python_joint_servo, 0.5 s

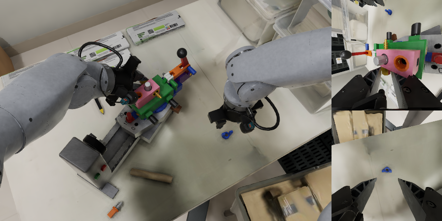R joints 37 -40 -74 -112 -19 -25 37, 325 -290 84, -1 -2 -100, 18 98 -2, 53. L joints -11 -84 48 -65 -15 -29 -6, 526 -120 155, 15 -69 -70, -17 68 -71, 21. Camera 117 23 809, 41 -21 -89, -47 -89 0
right.servo_j([0.651, -0.694, -1.289, -1.951, -0.331, -0.441, 0.644])
right.gripper.move(0.053)
left.servo_j([-0.193, -1.462, 0.834, -1.131, -0.261, -0.499, -0.098])
left.gripper.move(0.021)

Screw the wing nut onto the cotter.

right.servo_j([0.618, -0.694, -1.292, -1.944, -0.353, -0.420, 0.624])
right.gripper.move(0.054)
left.servo_j([-0.194, -1.462, 0.834, -1.136, -0.260, -0.494, -0.096])
left.gripper.move(0.000)
